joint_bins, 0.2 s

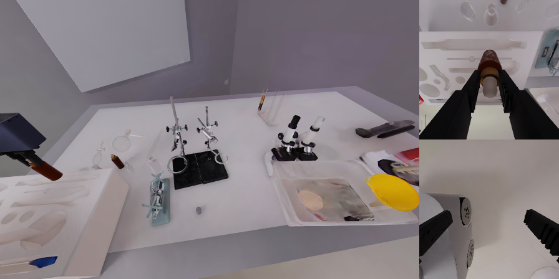R joints -96 78 100 -102 20 48 -9, 253 -423 -329, 19 0 -98, -1 -100 0, 82. L joints -46 36 -16 -93 -98 114 -47, 569 529 298, -6 -1 -100, 9 -100 0, 20. Base. Camera 327 0 623, 71 1 -71, 0 -100 -1

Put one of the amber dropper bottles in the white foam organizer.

128 128 128 128 128 128 128 255 131 103 120 110 124 133 134 20 128 128 128
